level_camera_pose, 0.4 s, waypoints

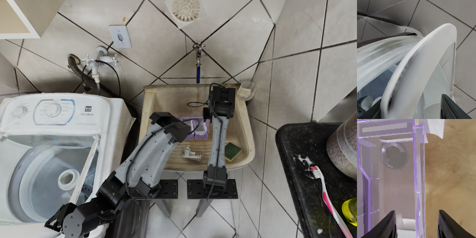R 155 1018 637, -19 98 -5, 98 19 -8, 40. L -381 637 36, -91 37 -17, -40 -88 24, 46. Camera 511, -2 84 54, 100 3 0
R539755409481598495598519492040 L405659259409537483460412524046

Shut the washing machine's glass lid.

L403668259404527499473405513045
